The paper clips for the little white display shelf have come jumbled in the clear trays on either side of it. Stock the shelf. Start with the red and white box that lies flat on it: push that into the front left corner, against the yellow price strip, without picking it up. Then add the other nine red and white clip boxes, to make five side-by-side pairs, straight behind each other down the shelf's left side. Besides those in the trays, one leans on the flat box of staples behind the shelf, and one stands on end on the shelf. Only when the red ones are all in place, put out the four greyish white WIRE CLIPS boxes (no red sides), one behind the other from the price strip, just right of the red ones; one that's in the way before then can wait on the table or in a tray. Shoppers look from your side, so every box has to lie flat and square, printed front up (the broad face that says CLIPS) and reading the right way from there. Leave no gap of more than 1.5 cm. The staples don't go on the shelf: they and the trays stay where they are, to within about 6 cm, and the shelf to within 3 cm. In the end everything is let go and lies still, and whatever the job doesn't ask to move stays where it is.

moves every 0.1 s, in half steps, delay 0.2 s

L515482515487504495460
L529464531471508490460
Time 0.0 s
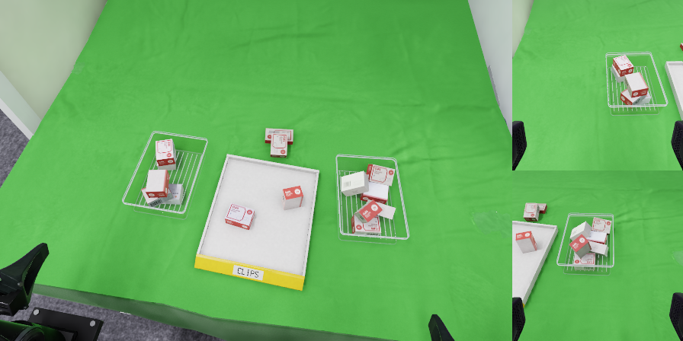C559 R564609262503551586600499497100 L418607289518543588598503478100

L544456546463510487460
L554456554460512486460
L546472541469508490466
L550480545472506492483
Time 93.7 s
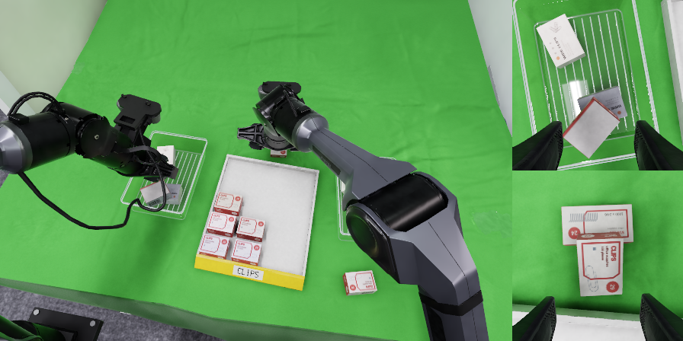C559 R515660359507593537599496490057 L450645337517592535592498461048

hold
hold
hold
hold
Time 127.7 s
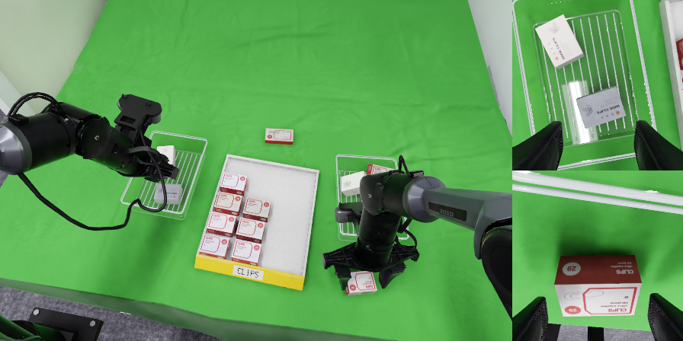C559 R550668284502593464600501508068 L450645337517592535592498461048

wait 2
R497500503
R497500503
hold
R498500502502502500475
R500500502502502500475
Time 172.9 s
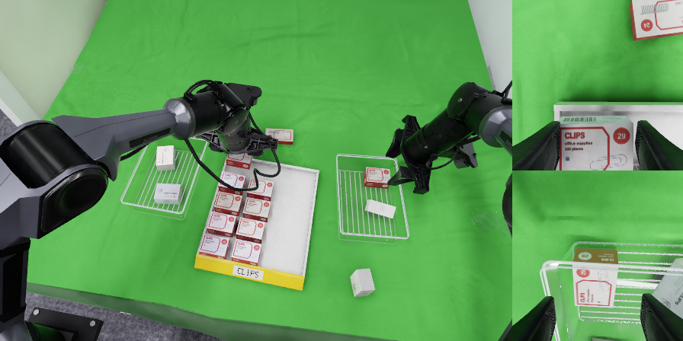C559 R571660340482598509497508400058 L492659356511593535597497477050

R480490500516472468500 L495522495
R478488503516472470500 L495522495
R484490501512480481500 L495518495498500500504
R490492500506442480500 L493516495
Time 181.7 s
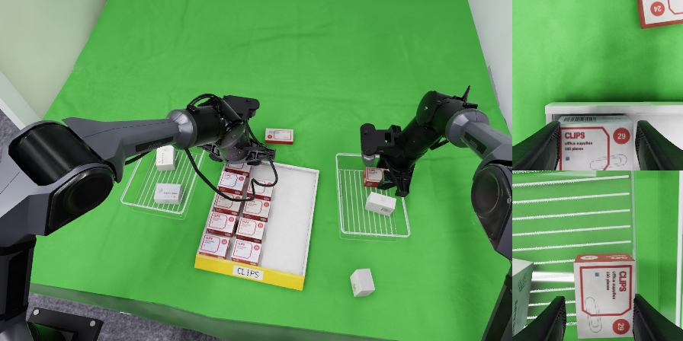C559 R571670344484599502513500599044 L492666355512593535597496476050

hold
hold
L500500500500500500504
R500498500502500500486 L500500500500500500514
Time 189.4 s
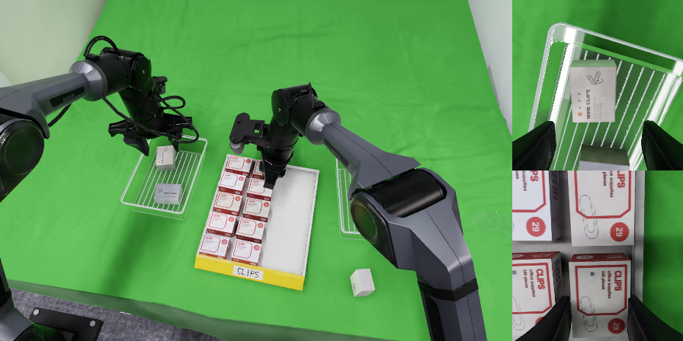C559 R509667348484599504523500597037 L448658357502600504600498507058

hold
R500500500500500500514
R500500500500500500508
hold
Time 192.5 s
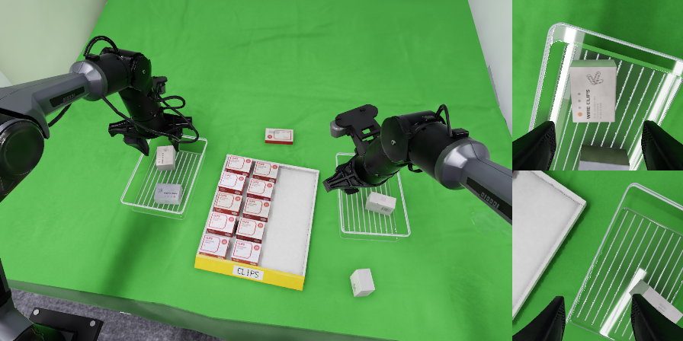C559 R550646326495596528595496531045 L448658357502600504600498507058

R527492482507524505500
R522494487507518505500
R520494488507516505500
R519494486507516503500
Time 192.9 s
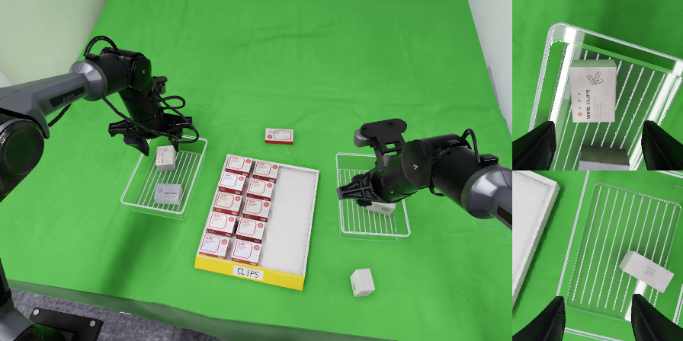C559 R555646321497595532598498517045 L448658357502600504600498507058

R516494486507516503500
R516494488505516503500
R516494490505514503500
R516494490505514503500
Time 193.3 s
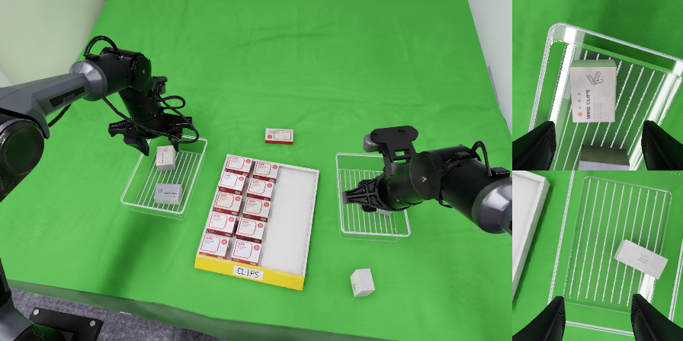C559 R557646318497594534599499510045 L448658357502600504600498507058

R514496491505512503500
R511494496504510501500
R508494500504506501500
R507494503504504501500
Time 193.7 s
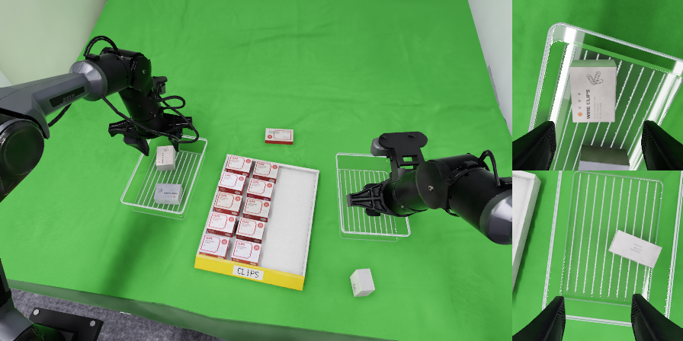C559 R558646316498594534600500506045 L448658357502600504600498507058

R505494503
R505494503
R505494503
R503496503
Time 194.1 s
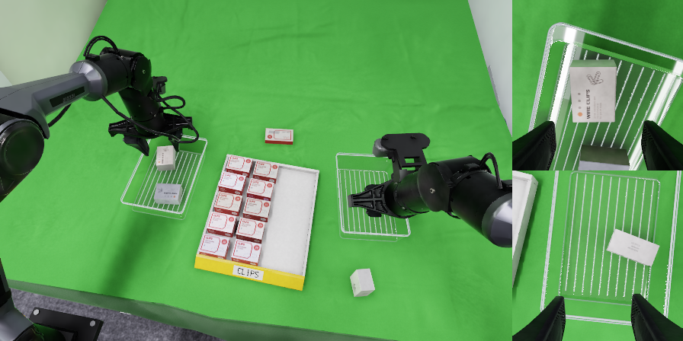C559 R558646316498594535600500505045 L448658357502600504600498507058

hold
hold
hold
hold
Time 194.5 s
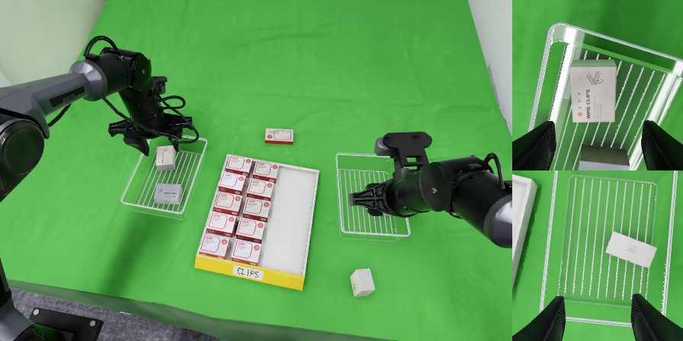C559 R559646316498593536600500504045 L448658357502600504600498507058

L499518496500498500491
L498532492500498500491
L500538492502500500495
L501536496
L502532502
L503528503
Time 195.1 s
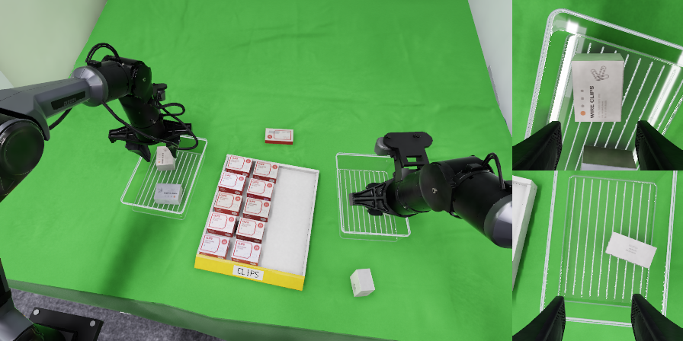C559 R559646316498593536600500504045 L448662355502600504600498507050

L503528503
L502530502
L502532502
L502532502
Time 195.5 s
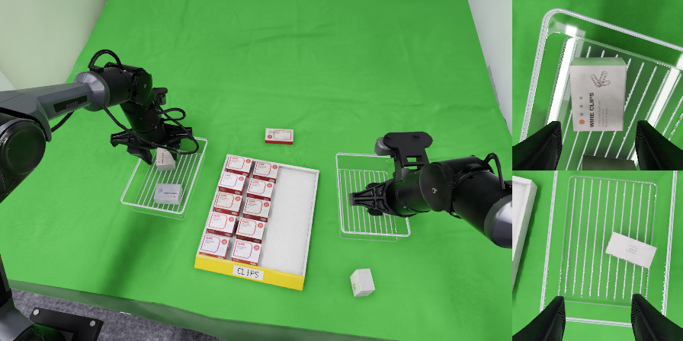C559 R559646317498593536600500504045 L448664355502600505600497508050

L502526502
L502518500
L502514500
L502512500
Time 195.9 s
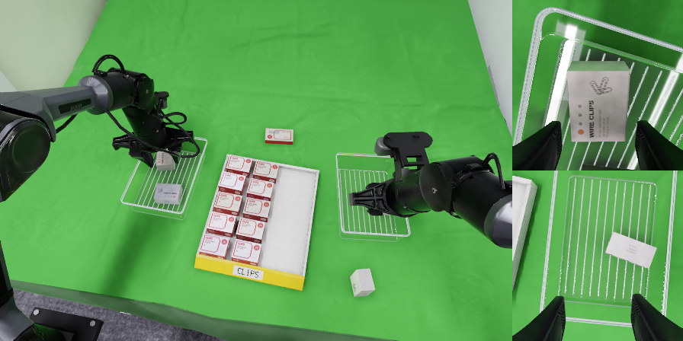C559 R559646317498593536600500504045 L448667355502600505600498508050

L502512502
L502512502
L502510500
L502506500
hold
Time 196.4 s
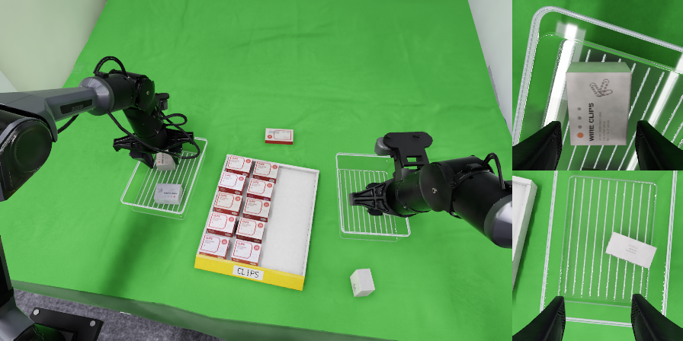C559 R559646317498593536600500504045 L448668355502600505600498508050

hold
hold
hold
L500500500500500500479
L500500500500500500479
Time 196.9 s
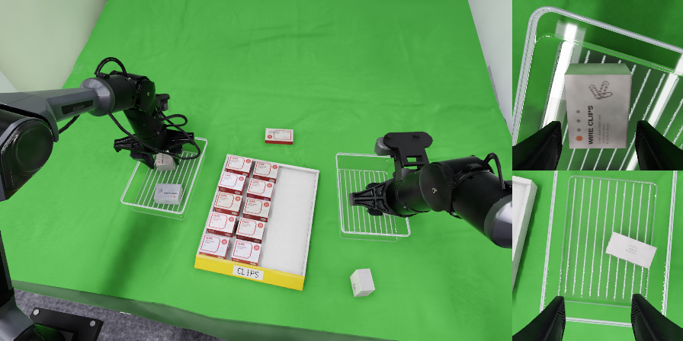C559 R559646317498593536600500504045 L448669355502600505600497508050

L500500500500500500489
L500500500498500500491
L500500500500500500491
L500500500500500500491
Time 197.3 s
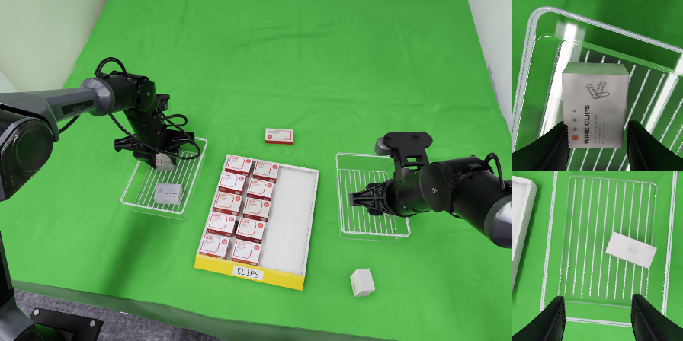C559 R559646317498593536600500504045 L448669355502600505600497508038

R503502503497514505500 L500476500
R506504507494528509500 L500452500
R506508509493540514500 L500432502
R506510511489544515500 L501414504
R506512511489544515500 L501408506
R508512510488544513500 L501408506
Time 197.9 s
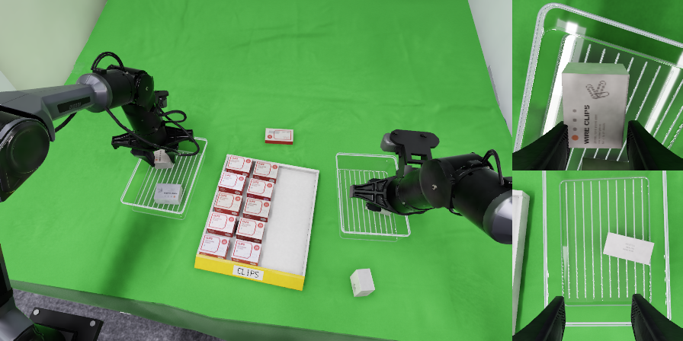C559 R559646317499594535599505489045 L448664355502600503600498508038

R506512509488544513500 L501432504504546499490
R506512509488544513500 L499458504504592501490
R508512510488544513500 L498476502507630503490
R508512510488544513500 L498482502507642503490
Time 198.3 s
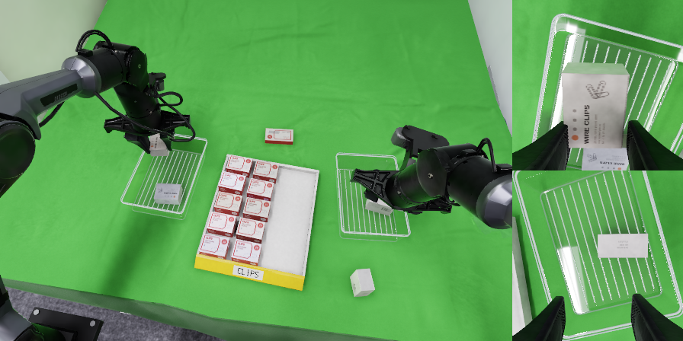C559 R560648319500595530591512461045 L448653356503600503599497488038

R508512509488544513500 L526480497506608501490
R506512507488542513500 L555478488508574500490
R503510503491532508500 L555478488508538500490
R503510503491532508500 L562478483508530500490
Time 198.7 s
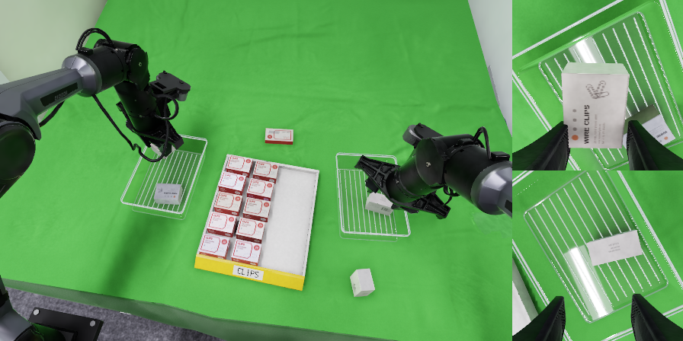C559 R561649320501597526581515443045 L450653356506600502575497434037

R503510505491534508500 L566478482508528500490
R503510505491528508500 L556478486508524498490
R503510505491530508500 L561478481508526498490
R505512503490532508500 L564480476508528498490
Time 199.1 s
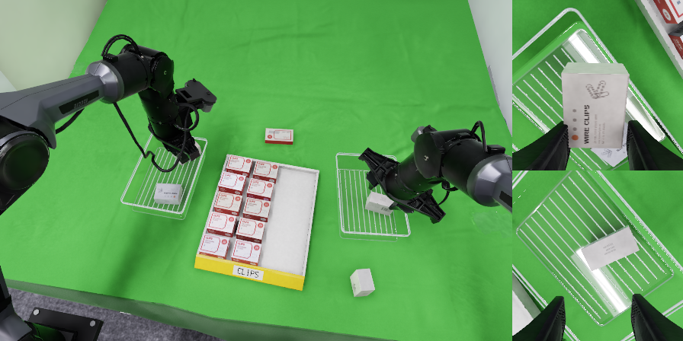C559 R562650321502597523566516427045 L462653351506600501561497420037

R503510503491530506500 L557480478508524498490
R503512503489532506500 L560482473508526498490
R503512503490534508500 L561484469508528498490
R502510502491528506500 L552484475508524498490
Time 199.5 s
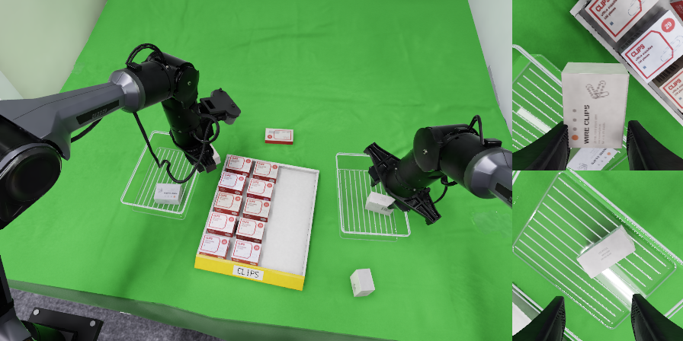C559 R562651322502598520553516417045 L472652346507600501549497413037

R502510502491530506500 L555486468508526498490
R503510503491534506500 L558488463506528499490
R503510503491530506500 L551488469506524499490
R504512501489532506500 L551490461506526499490
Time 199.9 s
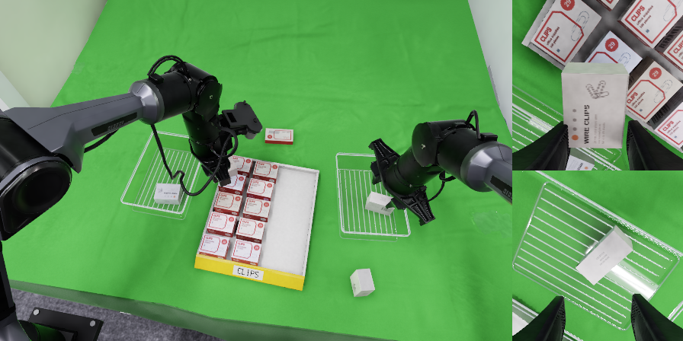C559 R563652324502598517538515409045 L481652339507600501536498407037

R504514501489534506500 L552494456506528499490
R502512500491530506500 L545494462504524499490
R504512499491532506500 L543498454504526501490
R504512501489534506500 L542502448502528502490
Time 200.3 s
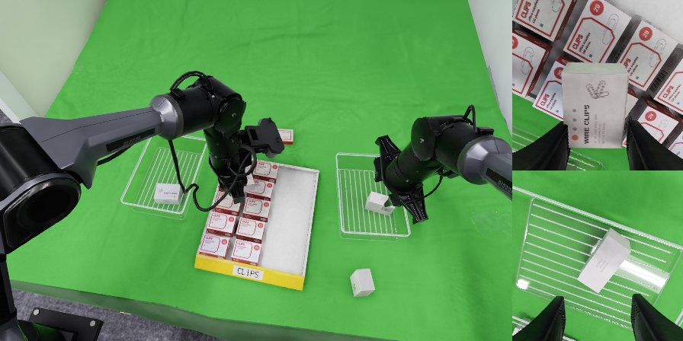C559 R564654324502599514521513403045 L490652331508600501522499402037

R502510502491530504500 L535502454502524502490
R502512500491532504500 L536506447502526502490
R504512499489534504500 L537510443503526503490
R504512499491530504500 L530508451502524502490
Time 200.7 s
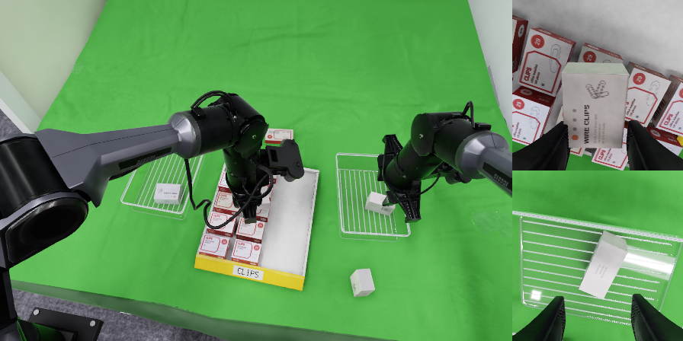C559 R564655325502599511506511401045 L496653324507600500510499401037

R504512499491530504500 L530510447502524502490
R502512500491530504500 L524510450501524504490
R502510500491530504500 L524510450501524504490
R500508498490520502500 L515506466502516502490
